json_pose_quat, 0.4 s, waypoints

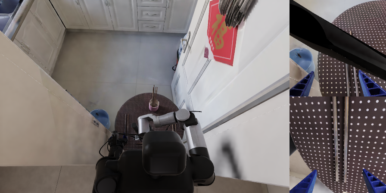R 189 -17 77, -24 -17 -96, 97 0 -24, 72. L 244 235 131, 82 0 -58, 0 -100 0, 71. Camera 37 37 1314, 39 0 -92, -2 -100 -1
{"right": {"position": [0.189, -0.017, 0.077], "rotation": [0.025, -0.691, -0.708, 0.147], "gripper": 0.072}, "left": {"position": [0.244, 0.235, 0.131], "rotation": [0.002, -0.888, 0.000, -0.460], "gripper": 0.071}}

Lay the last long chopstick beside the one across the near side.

{"done": true}
